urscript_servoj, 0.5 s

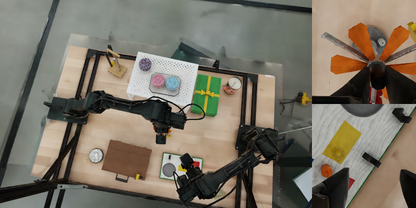R joints 43 111 82 -61 24 6, -188 -154 92, 30 26 -92, 73 55 40, 42. L joints -2 130 128 -80 -1 -7, -25 -11 158, -1 -14 -99, -100 -9 3, 11. Camera -198 -5 1147, 27 4 -96, 16 -99 0
servoj([0.7437, 1.9403, 1.4367, -1.0710, 0.4162, 0.1012]) # right
rq_move(122) # right
servoj([-0.0304, 2.2710, 2.2324, -1.4026, -0.0099, -0.1278]) # left
rq_move(219) # left

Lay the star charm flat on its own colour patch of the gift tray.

servoj([0.7175, 2.0683, 1.6225, -1.2716, 0.5499, -0.1958]) # right
rq_move(120) # right
rq_move(255) # left
